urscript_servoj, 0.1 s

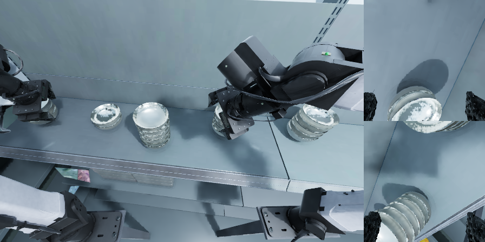R joints 50 79 73 -55 12 110, 240 -74 210, 46 24 -85, -77 -37 -52, 80. L joints 30 90 78 -55 7 -74, 326 476 165, 38 8 -92, 90 19 38, 80. Camera -35 44 527, 64 -3 -77, -3 -100 2
servoj([0.8796, 1.3723, 1.2735, -0.9548, 0.2041, 1.9283]) # right
rq_move(39) # right
servoj([0.5204, 1.5788, 1.3540, -0.9608, 0.1181, -1.2857]) # left
rq_move(39) # left

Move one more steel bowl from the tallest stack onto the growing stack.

servoj([0.7736, 1.2378, 1.1823, -1.0512, 0.2162, 1.9556]) # right
rq_move(38) # right
servoj([0.4222, 1.4436, 1.2794, -1.0542, 0.1041, -1.2991]) # left
